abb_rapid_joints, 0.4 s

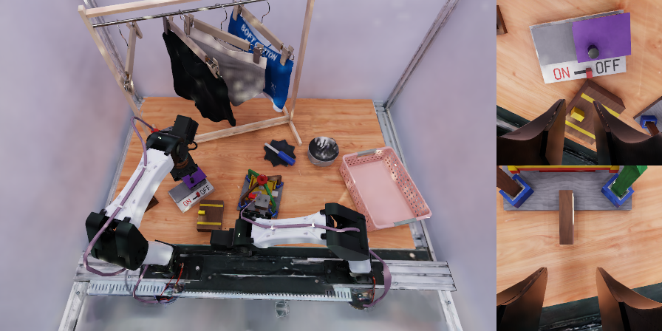R joints 85 113 82 -66 46 100, 127 29 67, 70 -14 -70, -20 -98 0, 46. L joints -15 78 74 -68 -19 -45, 265 266 173, 35 23 -91, 54 -84 0, 26. Camera -165 40 956, 51 2 -86, 2 -100 -1
T_ROB_R: MoveAbsJ [85.3,112.8,82.2,-66.2,45.8,99.5], vmax, fine, tool0;
T_ROB_R: g_MoveTo 45.5;
T_ROB_L: MoveAbsJ [-15.3,78.2,73.8,-67.8,-18.8,-44.9], vmax, fine, tool0;
T_ROB_L: g_MoveTo 25.8;

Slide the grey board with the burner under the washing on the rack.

T_ROB_R: MoveAbsJ [85.8,116.1,83.1,-65.8,49.6,101.5], vmax, fine, tool0;
T_ROB_R: g_MoveTo 45.7;
T_ROB_L: g_MoveTo 25.9;
